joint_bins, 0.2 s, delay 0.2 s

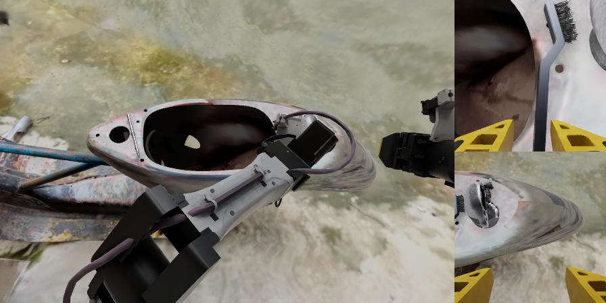R joints -30 74 66 -45 -12 -16, 314 -370 767, 63 -10 -77, -17 -99 0, 53. L joints -52 133 105 -31 -23 -33, 395 -172 606, 60 -12 -79, -22 -97 -2, 26. Camera 108 -7 1168, 47 -7 -88, -7 -100 4

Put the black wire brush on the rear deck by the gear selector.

128 128 128 128 128 128 146 128 129 127 127 127 128 72
